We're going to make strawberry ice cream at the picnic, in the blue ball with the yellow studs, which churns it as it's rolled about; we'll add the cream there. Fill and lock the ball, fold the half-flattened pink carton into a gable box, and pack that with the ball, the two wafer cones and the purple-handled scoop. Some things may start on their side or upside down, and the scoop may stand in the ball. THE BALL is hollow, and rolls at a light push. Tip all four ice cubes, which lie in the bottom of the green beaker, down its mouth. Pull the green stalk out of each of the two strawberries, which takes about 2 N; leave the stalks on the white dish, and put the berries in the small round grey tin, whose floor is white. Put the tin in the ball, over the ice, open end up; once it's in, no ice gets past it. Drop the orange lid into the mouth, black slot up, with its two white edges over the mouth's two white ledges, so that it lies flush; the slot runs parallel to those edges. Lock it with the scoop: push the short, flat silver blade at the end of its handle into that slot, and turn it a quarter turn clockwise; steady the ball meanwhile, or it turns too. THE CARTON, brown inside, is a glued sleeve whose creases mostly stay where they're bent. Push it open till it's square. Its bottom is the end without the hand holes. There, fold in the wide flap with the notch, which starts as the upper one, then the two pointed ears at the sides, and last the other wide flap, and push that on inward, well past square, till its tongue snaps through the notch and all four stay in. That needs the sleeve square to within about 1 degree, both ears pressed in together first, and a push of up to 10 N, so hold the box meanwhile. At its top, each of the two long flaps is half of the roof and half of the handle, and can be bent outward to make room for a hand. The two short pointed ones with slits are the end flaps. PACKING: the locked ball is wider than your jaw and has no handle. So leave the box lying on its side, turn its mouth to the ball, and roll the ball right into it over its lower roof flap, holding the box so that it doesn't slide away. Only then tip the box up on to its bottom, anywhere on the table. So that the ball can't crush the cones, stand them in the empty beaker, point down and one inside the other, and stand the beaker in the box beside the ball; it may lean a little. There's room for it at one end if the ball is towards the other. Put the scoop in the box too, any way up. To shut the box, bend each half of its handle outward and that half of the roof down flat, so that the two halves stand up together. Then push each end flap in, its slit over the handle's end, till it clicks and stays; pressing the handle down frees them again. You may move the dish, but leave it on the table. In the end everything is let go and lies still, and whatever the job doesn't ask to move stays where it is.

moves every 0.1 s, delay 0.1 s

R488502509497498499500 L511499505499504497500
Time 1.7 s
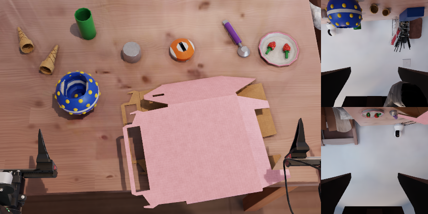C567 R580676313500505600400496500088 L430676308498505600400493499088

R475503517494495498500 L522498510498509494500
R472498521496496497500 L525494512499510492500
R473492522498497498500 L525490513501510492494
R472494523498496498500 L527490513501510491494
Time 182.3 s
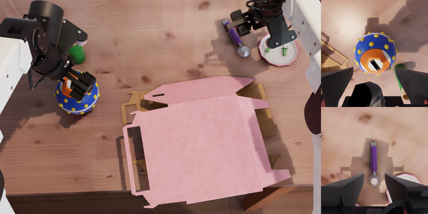C567 R553703385485595527591502541039 L450693341514597517421501561078

R500529502497500499500 L502498504506510490500
R499529504497500499500 L503499503507511489500
R499524503 L501499502506509491500
R499519503 L503498502507510490500
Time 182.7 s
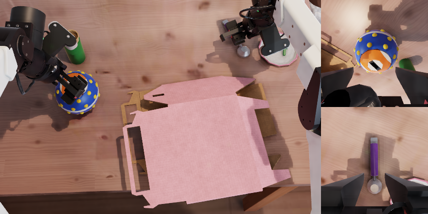C567 R553713386486596524591503541039 L450694342527594520427506568078

R498514505 L503499502507512488500
R499513505 L502499502508513485500
R499511503 L502498502509514485500
R499505502 L503498502509514485500
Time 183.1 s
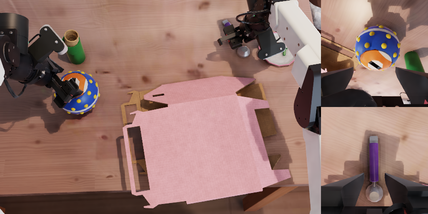C567 R552720387486597522591504541039 L450694342545586523438511578078

R500502501 L503499502509514485500
R500500501500500499461 L503501501509514484500
R500501501500500499461 L503500500509515484500
R500501499500500499475 L503499500509515485500
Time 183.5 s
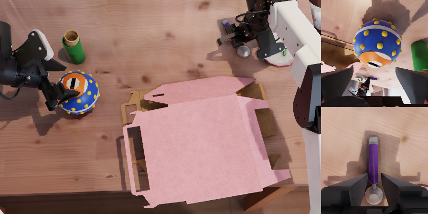C567 R552720387486596523591503541020 L450694342563574523454512588078

R500502498500500499485 L503499500508514485500
R500502498500500499485 L502499499508514484500
R500502498499500499485 L502499498508514484500
R500497498 L502498497507513485500
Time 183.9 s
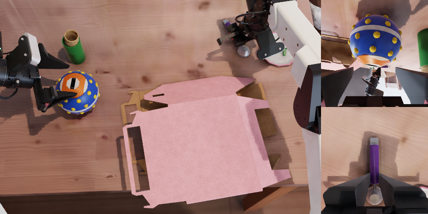C567 R552720388486596523591503541016 L449695343579559518471509595078

R500493498 L503497497506511487500
R500491499 L502498496505509489500
R500495499 L502498497503506493500
R500495499 L501498497503505494500
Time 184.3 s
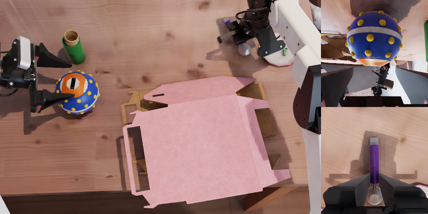C567 R552718387486596523591503542016 L450695343588546512484505599078

R500494499 L501498498503505493500
R500493499 L501499497502506492500
R500493498 L501499497502506491500
R500495499 L501499497501504493500
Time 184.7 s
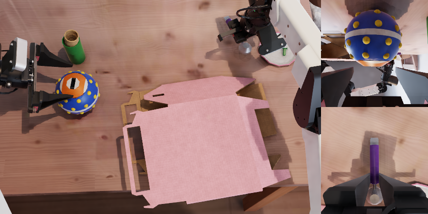C567 R552716387486596523591503542016 L450695343592540507492501600078

R500496499 L501498497500502496500
L501498498
L501498498
L501499498
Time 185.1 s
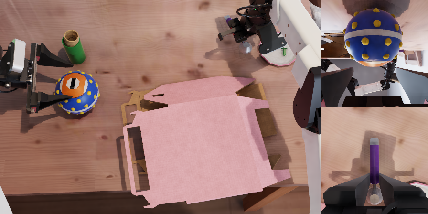C567 R552715387486597522591503542016 L450695343593536505495499600078

L501499498
hold
hold
hold
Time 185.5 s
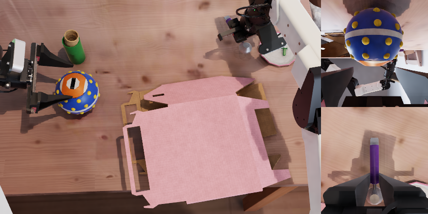C567 R552715387487597522591503542016 L450695342593536505495500600078

hold
hold
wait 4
R489490500503496503490 L500506500
R478480500506493505490 L499511499
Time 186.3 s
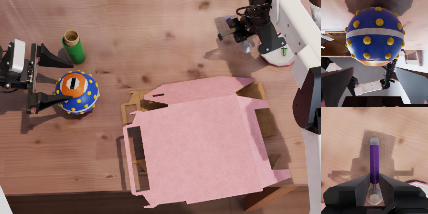C567 R552715387487597522591503542016 L450695342594535505494501600078

R470472503508490507490 L499514500500501502500
R467471504509489508490 L499512500
R469473502509489508490 L499511499501501503500
R469473502509489507490 L499510499500501503500
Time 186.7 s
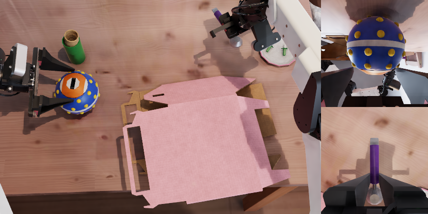C567 R542705386477593528586506551016 L450698342594535505494501600078

R468472503509488507490 L498513497499502504500
R468472502509488507490 L497515496498503505500
R469471502509489508490 L497517496498503506500
R469470503509489508490 L497516494497499507500
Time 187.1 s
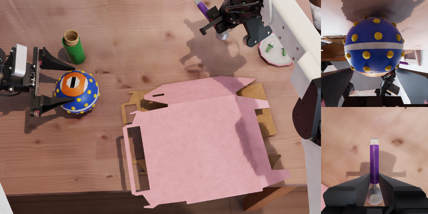C567 R532697386468589532579507561016 L450699343594533506493499600078

R469470503509489508490 L497516494497495507500
R469471502509489508490 L497517494496494508500
R467473500509488508490 L496517495495492508500
R464474500509487508490 L495517496494491509500
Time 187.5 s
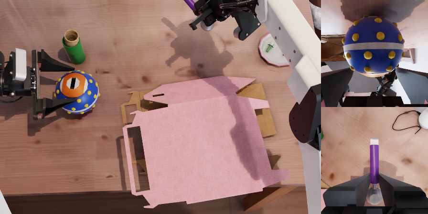C567 R520686386454581536569508572016 L451699342594531514486498599078

R467477499508488507490 L495517497493491509500
R465485497507487507490 L495517497493490508500
R463494494506486507490 L495517498493488508500
R466497495505487506490 L495517499492489508500
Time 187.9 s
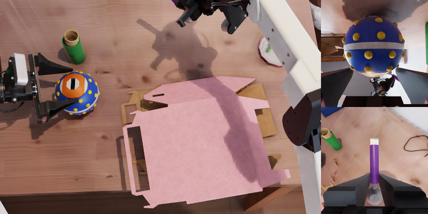C567 R510678385444574536559506580016 L451699342592532523476498597079

R464498494505486506490 L495512500493492507500
R463500493506485506490 L496508500494496506500
R465502492505486506490 L496507500496497506500
R478500496520476496490 L498501500498498504500
